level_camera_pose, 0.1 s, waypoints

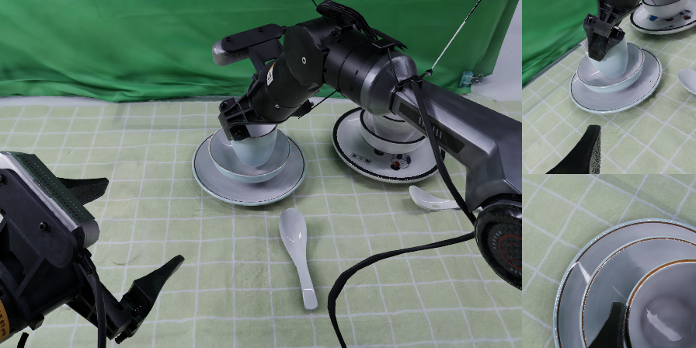R 2 405 493, -30 83 47, 84 0 54, 72. L -109 331 244, 52 37 77, 73 29 -62, 99. Camera 508, 2 72 69, 100 -3 0
R501601373470583547584500554072 L473583311552537577573529438099

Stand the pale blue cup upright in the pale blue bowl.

R500605374469582547584500555099 L473583311552537577573528438099
